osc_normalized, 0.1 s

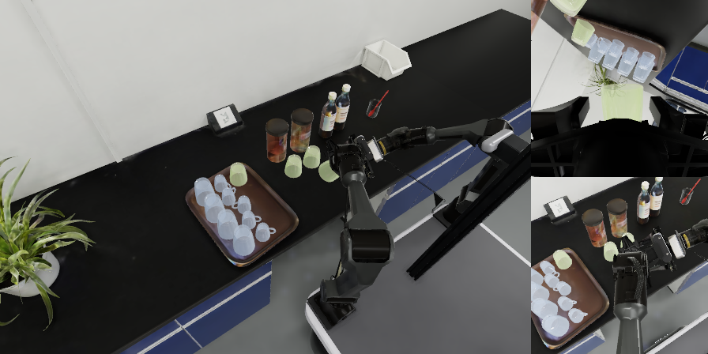R 320 21 204, 28 90 -34, -90 12 -42, 84. L 302 70 243, 40 -39 -83, 89 -4 45, 58. Camera -121 618 1002, 53 -33 -78, -53 -85 0

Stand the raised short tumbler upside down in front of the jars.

[0.000, 0.000, 0.000, 0.000, 0.000, 0.000, -1.00, 0.000, 0.000, 0.000, 0.000, 0.000, 0.000, 0.60]
